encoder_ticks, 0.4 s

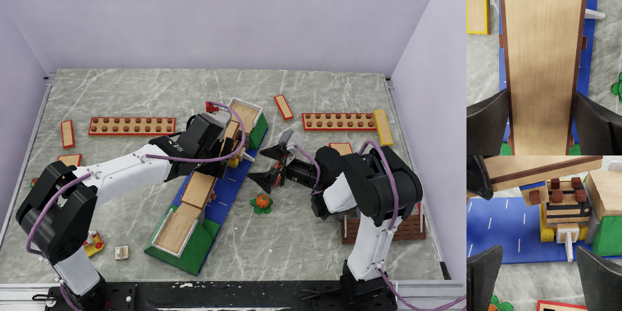R joints 15 108 24 76 -47 -5, 331 -93 89, 47 88 -9, 88 -47 -1, 78. L joints -45 97 65 -20 -11 -17, 327 30 107, 59 -30 -75, -40 -92 5, 64. Camera -189 9 974, 52 -4 -85, -2 -100 3
2213,3282,2323,2909,1511,1992,78,1541,3153,2790,1818,1922,1853,64

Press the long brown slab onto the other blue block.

2213,3282,2323,2909,1511,1992,78,1548,3199,2869,1712,1953,1853,23
